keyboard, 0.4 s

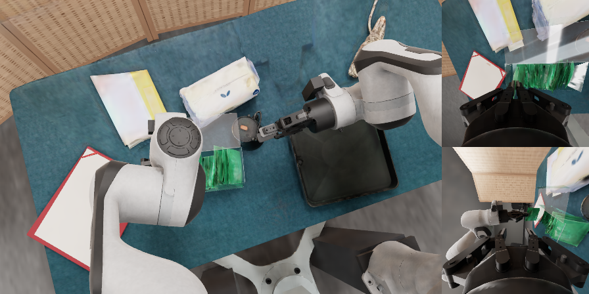R 103 787 188, -94 0 -33, 0 100 0, 45. L -132 849 118, -20 98 -1, 98 20 7, 5. Camera 1022, 0 98 20, 100 0 0

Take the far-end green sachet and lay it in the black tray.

R> x1 L> d16 r34 w11 i2 q1 l12 x5
